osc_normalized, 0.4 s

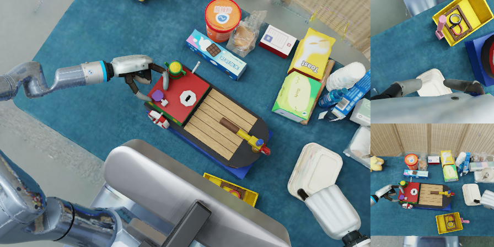R 343 -284 241, -16 6 -99, 35 93 0, 34, tips -15 100 119, -28 131 136, -31 81 85, -49 78 81, -63 79 64. L 363 215 206, -26 -94 -20, 96 -26 0, 45, tips 18 94 125, 36 132 136, 29 80 71, 47 78 67, 63 84 55. Camera 216 14 1083, 14 10 -99, 58 -82 0

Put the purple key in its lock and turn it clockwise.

[0.000, 0.000, 0.000, 0.000, 0.000, 0.000, 0.14, 0.000, 0.000, 0.000, 0.000, 0.000, 0.000, 0.000, 0.000, 0.000, 0.000, 0.000, 0.000, 0.000, 0.000, 0.000, -0.001, -0.006, -0.046, -0.002, 0.000, 0.007, 0.31, 0.000, 0.000, 0.000, 0.000, -0.010, -0.002, 0.000, 0.000, 0.000, 0.000, 0.000, 0.000, 0.000, 0.000, 0.000]
